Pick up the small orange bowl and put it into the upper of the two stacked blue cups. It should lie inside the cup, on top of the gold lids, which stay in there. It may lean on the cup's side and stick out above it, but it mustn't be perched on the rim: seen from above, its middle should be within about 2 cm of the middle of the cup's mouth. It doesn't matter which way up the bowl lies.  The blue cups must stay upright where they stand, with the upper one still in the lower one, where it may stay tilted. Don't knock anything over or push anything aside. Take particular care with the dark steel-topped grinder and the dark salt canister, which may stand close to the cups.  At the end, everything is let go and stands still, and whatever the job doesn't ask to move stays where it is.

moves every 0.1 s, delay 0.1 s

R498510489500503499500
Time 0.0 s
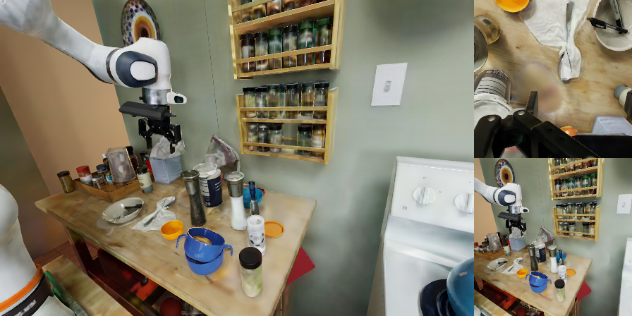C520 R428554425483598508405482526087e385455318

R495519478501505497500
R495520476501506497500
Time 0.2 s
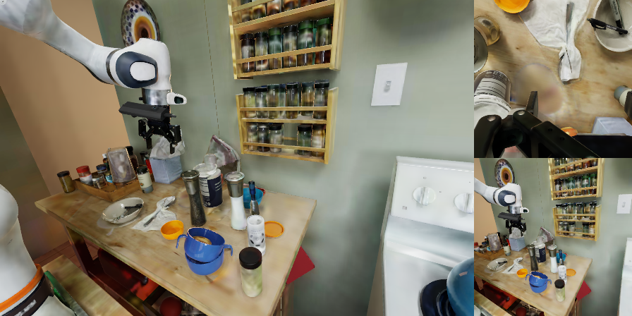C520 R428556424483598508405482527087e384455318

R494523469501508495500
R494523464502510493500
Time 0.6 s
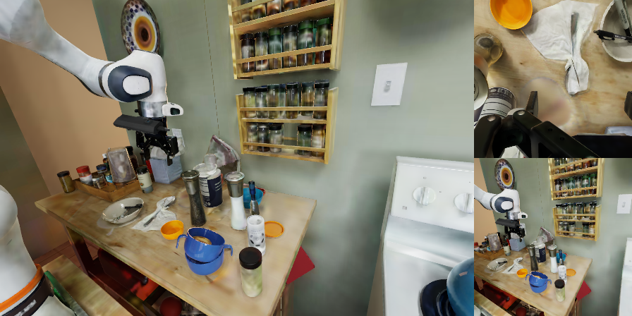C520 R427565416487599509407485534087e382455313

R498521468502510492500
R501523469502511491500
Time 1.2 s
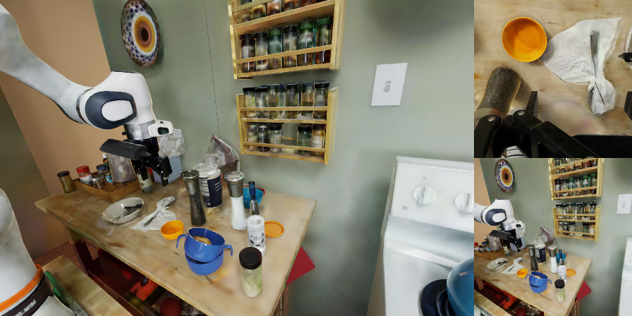C520 R426577405497599512412492547087e376456306

R511533475502513491500
R509525480501510493500
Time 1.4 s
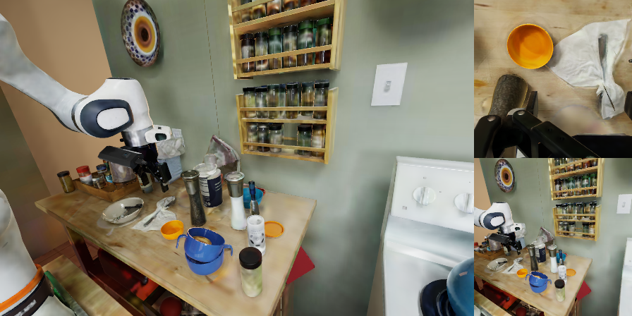C520 R428582402501599513414494551087e375456306

R512528483501509494500
R515530487501508494500
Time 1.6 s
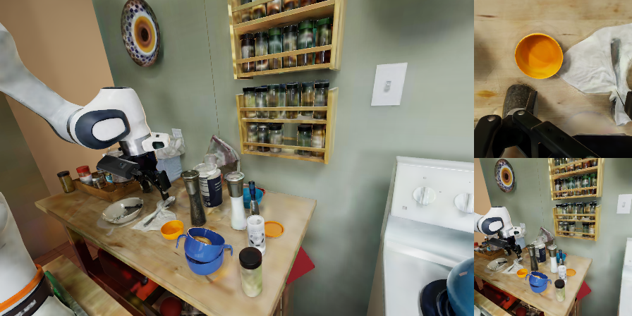C520 R429586399505599514417496555087e375456307

R517533489501507494500
R515531490500506496500
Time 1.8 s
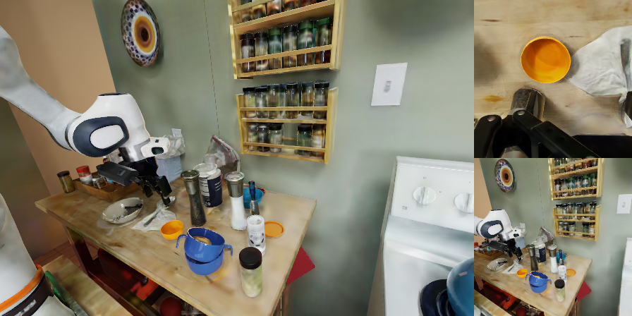C520 R431590397508599515418498558087e376456310

R513528493499504497500
R512523497499503498500
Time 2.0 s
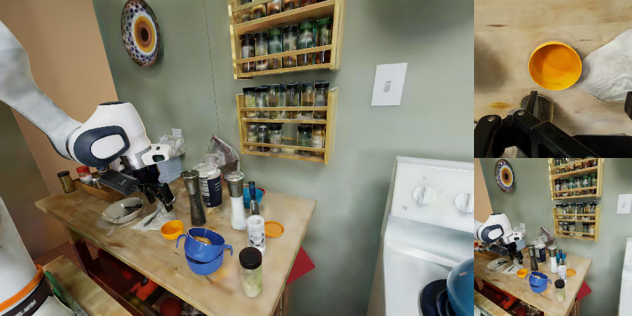C520 R433594395509598515420499560087e378455314

R511519499
R509516500
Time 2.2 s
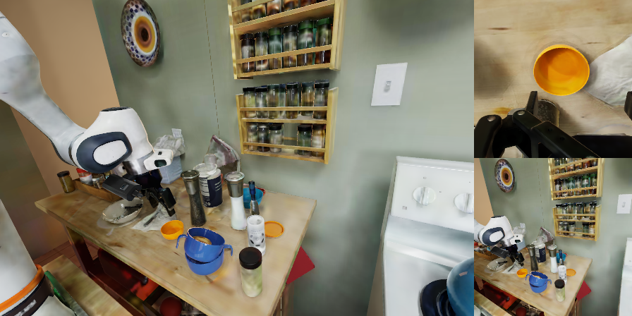C520 R434597395510598514420500560087e381455318

R508513501
R508511502
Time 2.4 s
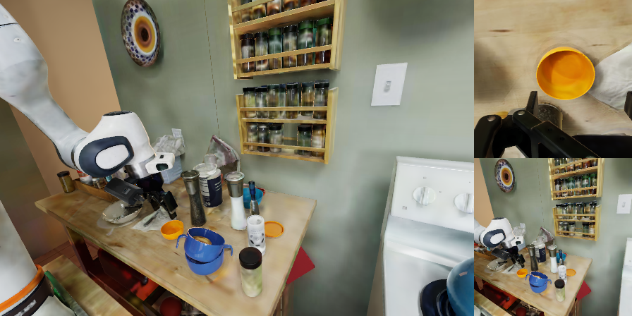C520 R435599394510598514420500561087e383455320

R508509502
R508509502
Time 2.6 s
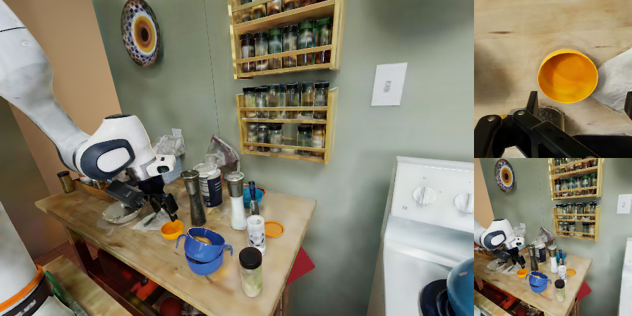C520 R435601394510598514421500561087e384455322

R509508502
R508505503
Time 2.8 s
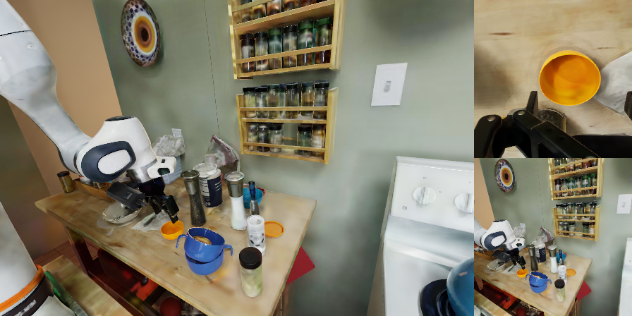C520 R435602394511598514421500561087e385455324

R507503503
R506501504
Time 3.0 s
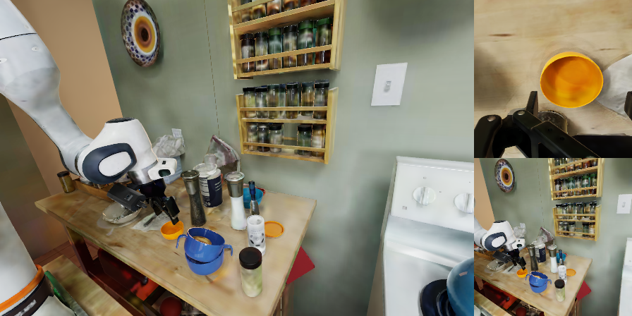C520 R436603394510599514421500561087e386455325

R506500504
R506499504
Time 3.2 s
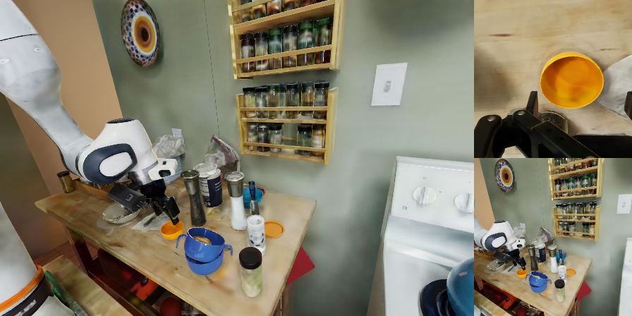C520 R436603394510599514421500561087e386455325

R506499503
R505499503
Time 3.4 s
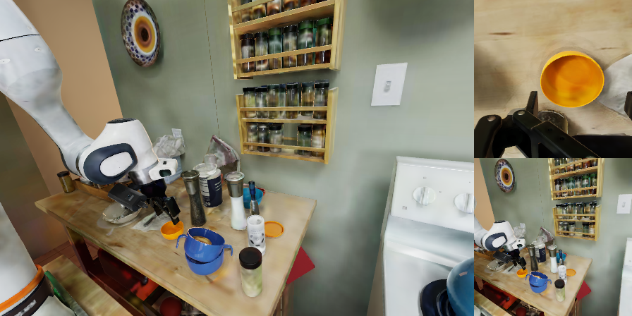C520 R436603394511598514420500561087e386455325

R503500502
hold
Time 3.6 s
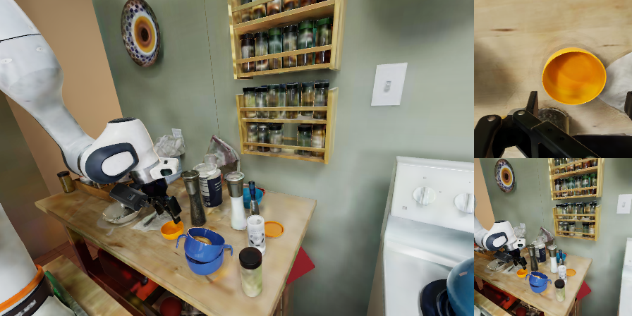C520 R437603394511598514420501561087e387455325

hold
hold
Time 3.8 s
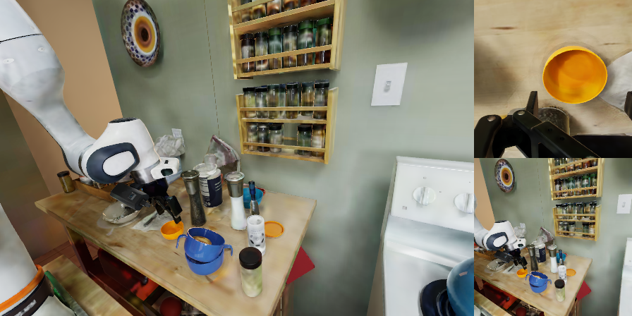C520 R437603395511598514421501561087e387455326

hold
hold
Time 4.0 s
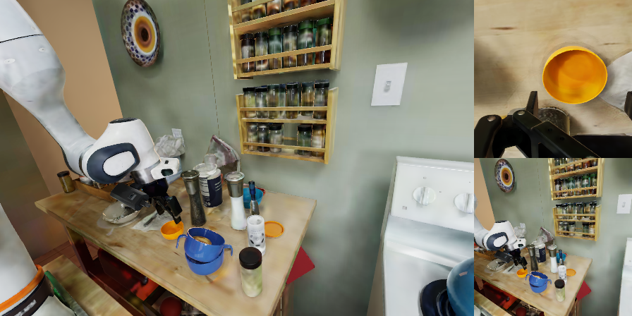C520 R437603395511598514421500561087e387455326

hold
R500507499
R500514499
